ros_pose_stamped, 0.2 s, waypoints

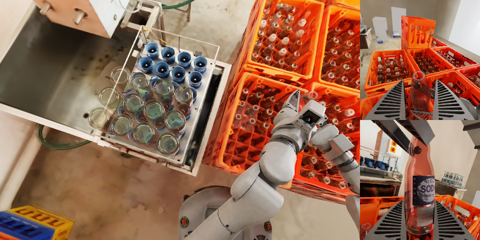R 697 -147 923, 83 56 -5, 55 -79 25, 64. L 673 -115 1042, 68 -58 -44, -60 -79 11, 68. Base. Camera 442 270 1639, 24 2 -97, 5 -100 -1
right_pose: {position: {x: 0.6973, y: -0.1470, z: 0.9226}, orientation: {x: -0.659, y: -0.299, z: -0.680, w: 0.118}}
right_gripper: {position: 0.0640}
left_pose: {position: {x: 0.6731, y: -0.1152, z: 1.0418}, orientation: {x: 0.813, y: -0.243, z: 0.484, w: 0.214}}
left_gripper: {position: 0.0677}
base: {forward: 0.0000, left: 0.0000, turn_left: 0.000}

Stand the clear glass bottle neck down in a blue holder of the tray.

right_pose: {position: {x: 0.6973, y: -0.1470, z: 0.9224}, orientation: {x: -0.659, y: -0.298, z: -0.681, w: 0.119}}
right_gripper: {position: 0.0236}
left_pose: {position: {x: 0.6571, y: -0.1138, z: 1.0191}, orientation: {x: 0.813, y: -0.231, z: 0.492, w: 0.212}}
left_gripper: {position: 0.0696}
base: {forward: -0.0001, left: 0.0002, turn_left: -0.001}
